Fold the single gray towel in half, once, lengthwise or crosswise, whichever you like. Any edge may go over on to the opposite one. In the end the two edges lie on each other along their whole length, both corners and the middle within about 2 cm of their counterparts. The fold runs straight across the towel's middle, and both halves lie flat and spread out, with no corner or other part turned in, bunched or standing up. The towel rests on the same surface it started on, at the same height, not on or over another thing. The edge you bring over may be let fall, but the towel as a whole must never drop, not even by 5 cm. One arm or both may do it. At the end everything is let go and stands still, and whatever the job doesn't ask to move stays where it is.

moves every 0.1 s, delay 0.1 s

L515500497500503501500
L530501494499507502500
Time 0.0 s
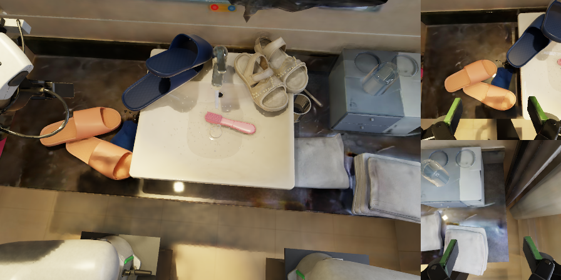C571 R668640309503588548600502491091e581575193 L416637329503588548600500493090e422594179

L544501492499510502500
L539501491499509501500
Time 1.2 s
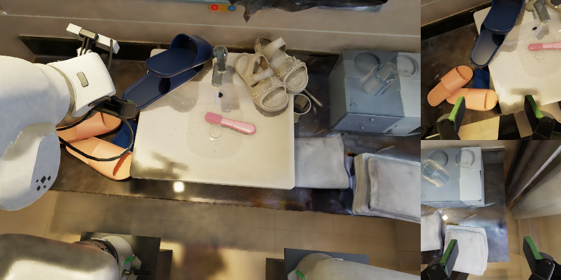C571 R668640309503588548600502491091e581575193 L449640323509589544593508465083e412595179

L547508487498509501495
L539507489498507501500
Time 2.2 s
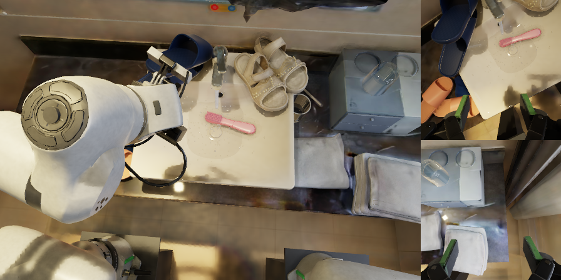C571 R668640309503588548600502491091e581575193 L476646315513591539582512444071e407589186

L544506495499508500500
L546507495499508500500
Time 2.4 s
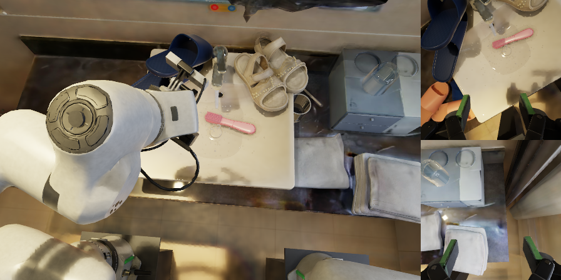C571 R668640309503588548600502491091e581575193 L481648314513591538579513441071e407587188

L552509493498510500500
L543507495498508499500
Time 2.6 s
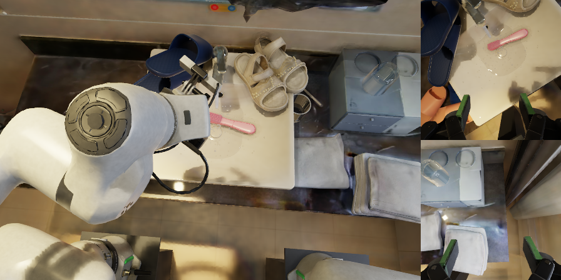C571 R668640309503588548600502491091e581575193 L487649313514592538576514437071e408585191

L545508495498508500493
L547509495498508500493
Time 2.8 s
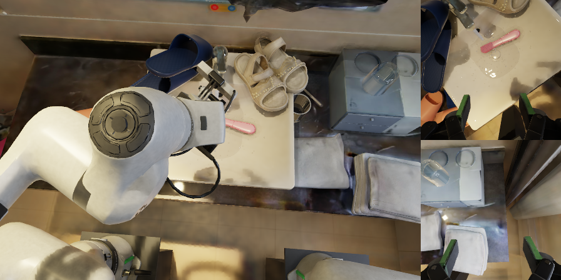C571 R668640309503588548600502491091e581575193 L492651312515592536573514434071e409582194

L552511493498510500494
L544508494498508500500
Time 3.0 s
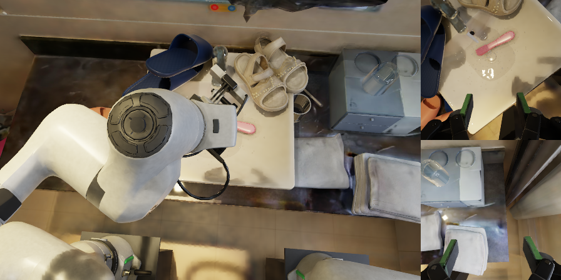C571 R668640309503588548600502491091e581575193 L498653311515592535570515430064e411580198

L545510494498508500500
L546511494498509500500
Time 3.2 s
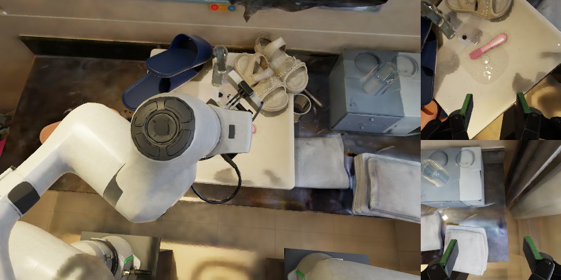C571 R668640309503588548600502491091e581575193 L503654310516593534567515427064e412578201

L551513492499510500500
L543510494499508500500
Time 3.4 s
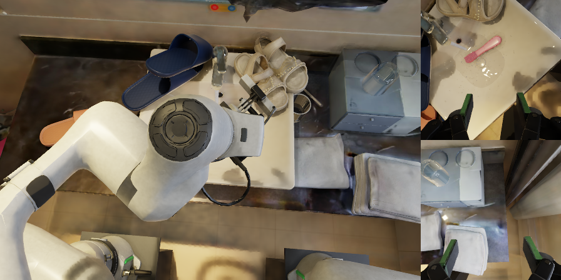C571 R668640309503588548600502491091e581575193 L509656308517593533563515424064e415576204

L544511494499509500494
L545512495498510500494
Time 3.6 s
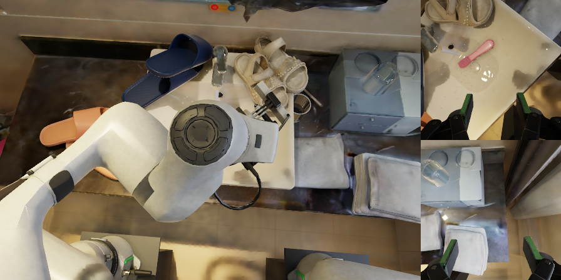C571 R668640309503588548600502491091e581575193 L514659307517593531560515421064e417574208

L549515494499511501495
L540512496499509501500
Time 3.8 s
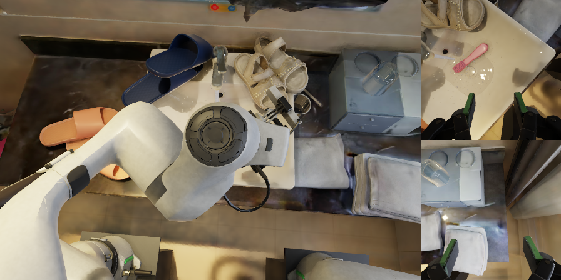C571 R668640309503588548600502491091e581575193 L520661305518594530556515419058e420572212

L542513496499510502500
L543514497499510502500
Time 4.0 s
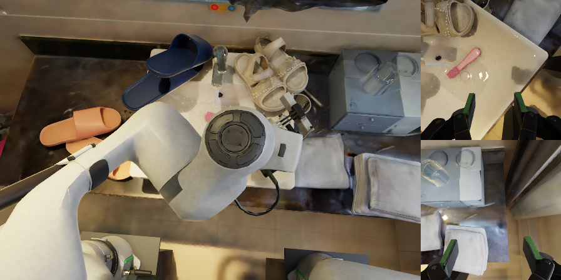C571 R668640309503588548600502491091e581575193 L525663304519594528552515416058e422571216

L548516497500511502500
L540513499500509501500
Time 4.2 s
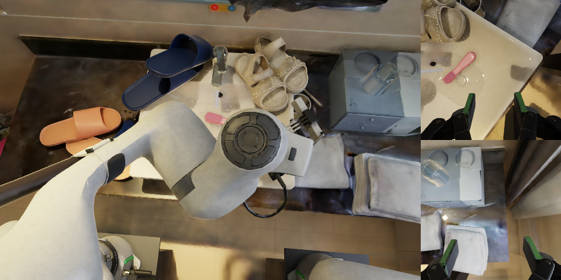C571 R668640309503588548600502491091e581575193 L530666302519595527547515413058e425570220

L541515500500508501494
L542517500499508501494
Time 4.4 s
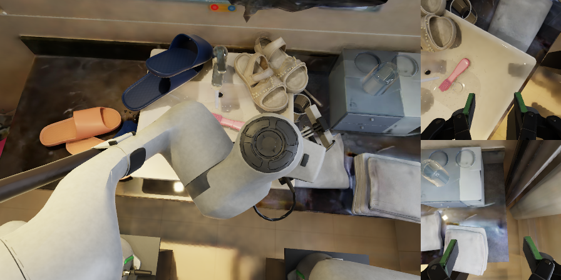C571 R668640309503588548600502491091e581575193 L535668301519595525543515411058e429569224

L547519499499509501494
L540515499499507500500
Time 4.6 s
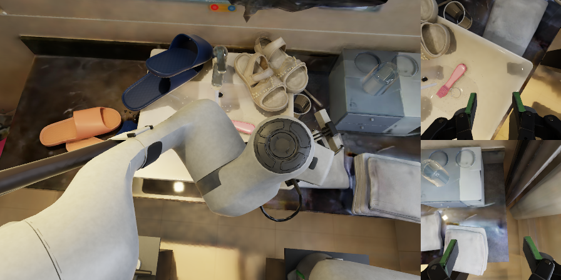C571 R668640309503588548600502491091e581575193 L540671301518595525538516409052e432569229

L542517499499508500500
L543519499499508500500
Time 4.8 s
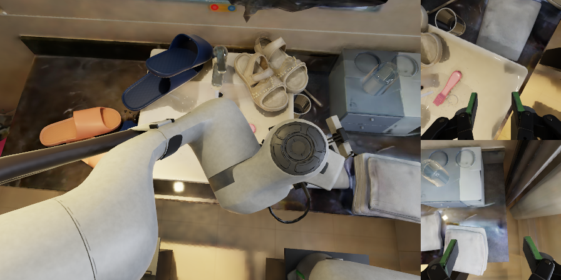C571 R668640309503588548600502491091e581575193 L545674300519595523534516407052e435568235

L547521498499509501500
L540517499498507500500
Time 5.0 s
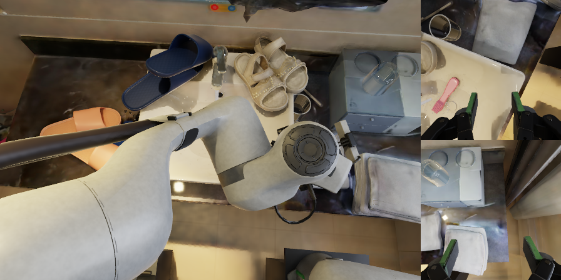C571 R668640309503588548600502491091e581575193 L550677299518596523528517406052e438569241

L542519499498507500493
L542522499498508500493
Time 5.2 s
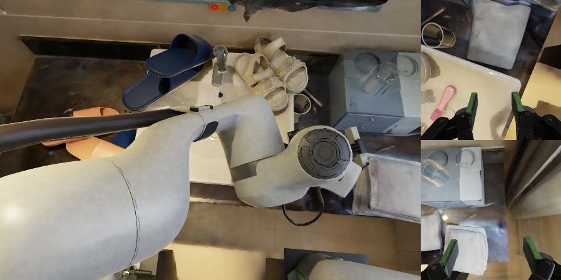C571 R668640309503588548600502491091e581575193 L554680298518596521524516404051e441570247

L546525498498509500495
L539520497498507500500
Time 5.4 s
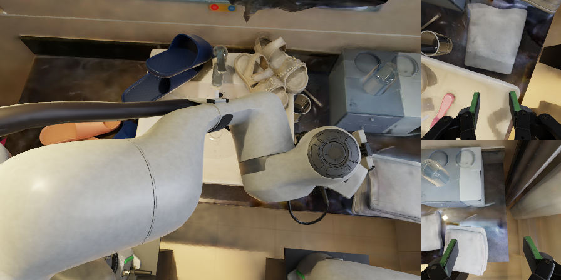C571 R668640309503588548600502491091e581575193 L559683298518596521519517403045e445572254

L540523496497507500500
L539526497498508501500
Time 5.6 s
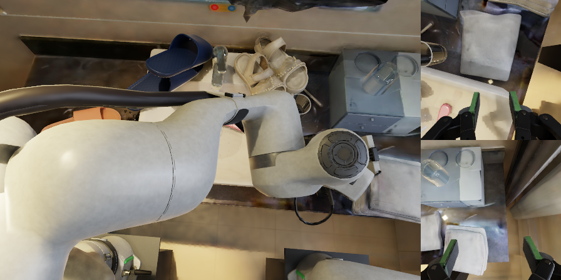C571 R668640309503588548600502491091e581575193 L564687297519596518515516402046e448574260

L540528498499509502500
L534524499499507502500
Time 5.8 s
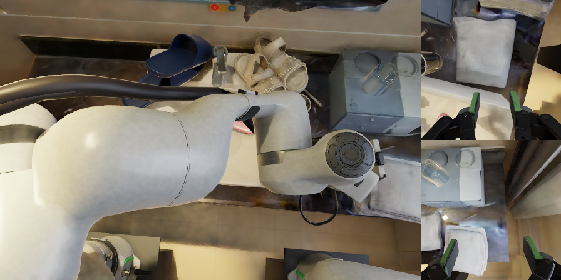C571 R668640309503588548600502491091e581575193 L569691296520597517510515402046e452577265

L529523500499505502493
L524520503499504502494
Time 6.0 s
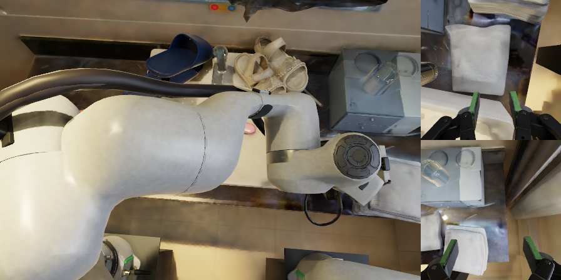C571 R668640309503588548600502491091e581575193 L573695295520597515506514401045e455580269

L521517504500504503494
L518514504501504503500
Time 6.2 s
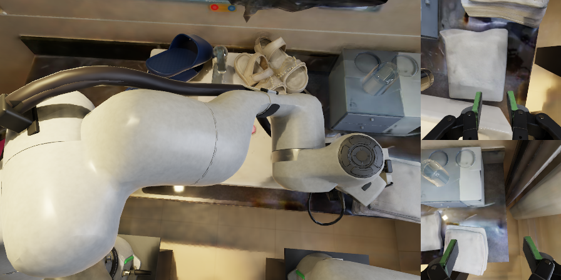C571 R668640309503588548600502491091e581575193 L575698295520597513504513401040e458583272

L516512504501504502500
L513509504501504502500
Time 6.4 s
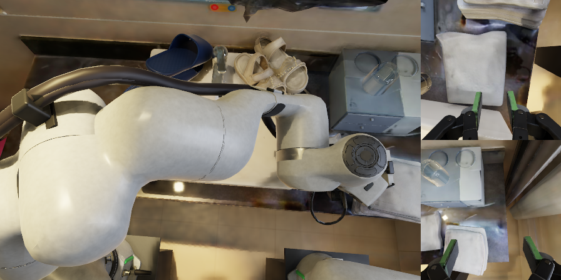C571 R668640309503588548600502491091e581575193 L577700295519597513502513401039e460585274

L511507504501503502500
L510506505502503502500
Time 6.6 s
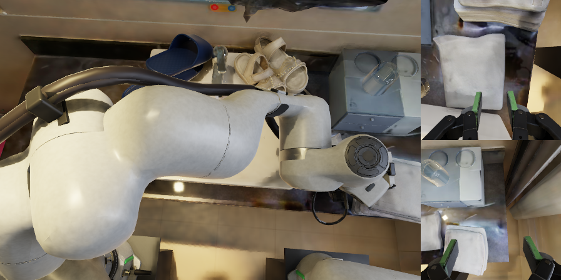C571 R668640309503588548600502491091e581575193 L579702295519597512501512401039e461586275

L510506505502503502500
L509506504502504502500
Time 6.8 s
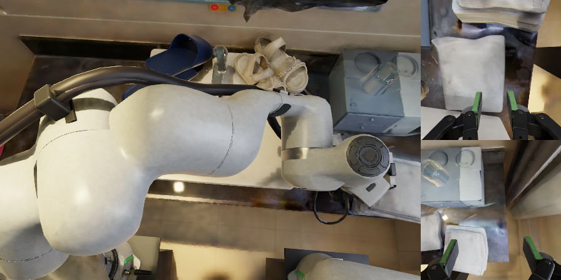C571 R668640309503588548600502491091e581575193 L580703295519597512500512401039e462588275

L507504504502503502500
L505502505502502502500
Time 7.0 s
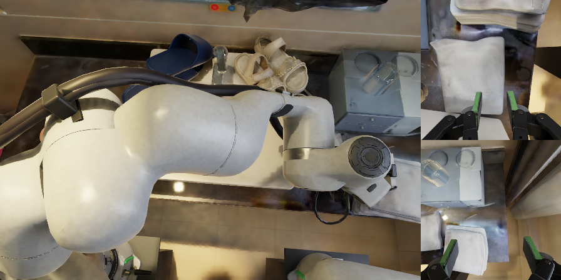C571 R668640309503588548600502491091e581575193 L581704294519598512499512401039e463588276

L504499505502502502500
L503498505
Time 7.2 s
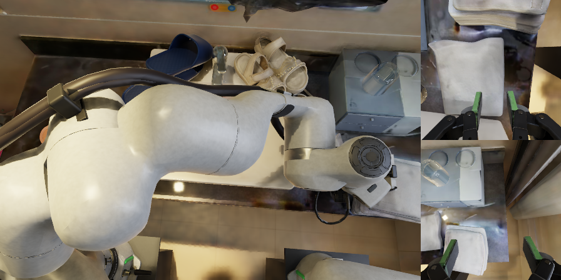C571 R668640309503588548600502491091e581575193 L581705294519598511498512401039e464589276

L503497505
L502498504
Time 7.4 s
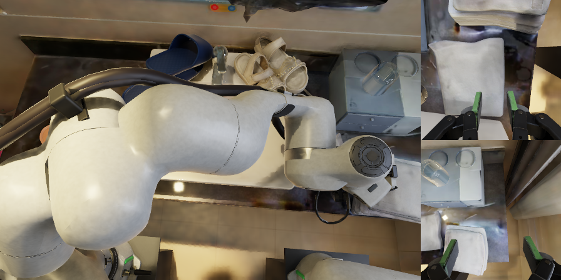C571 R668640309503588548600502491091e581575193 L581705295518598512498512401039e464589276

L502498504
L501499502
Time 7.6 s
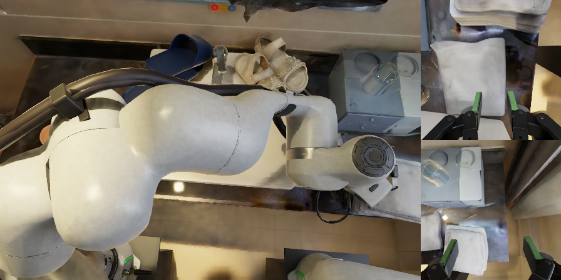C571 R668640309503588548600502491091e581575193 L581704295518598513497513401039e464589276

hold
hold
